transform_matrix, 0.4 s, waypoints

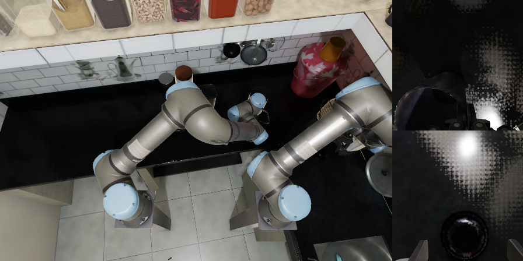R 375 -740 82, -32 19 -93, 49 87 1, 88. L 504 -232 98, 5 7 -100, -53 -85 -9, 6. Camera -126 43 1276, 46 0 -89, 1 -100 0
right matrix: -0.807 0.495 -0.321 0.375 0.456 0.869 0.193 -0.740 0.374 0.010 -0.927 0.082; gripper: 0.088
left matrix: 0.850 -0.525 0.045 0.504 -0.527 -0.847 0.073 -0.232 0.000 -0.086 -0.996 0.098; gripper: 0.006

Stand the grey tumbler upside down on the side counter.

right matrix: -0.812 0.487 -0.321 0.376 0.447 0.873 0.195 -0.739 0.375 0.015 -0.927 0.084
left matrix: 0.850 -0.525 0.044 0.504 -0.527 -0.847 0.075 -0.232 -0.002 -0.087 -0.996 0.102; gripper: 0.000
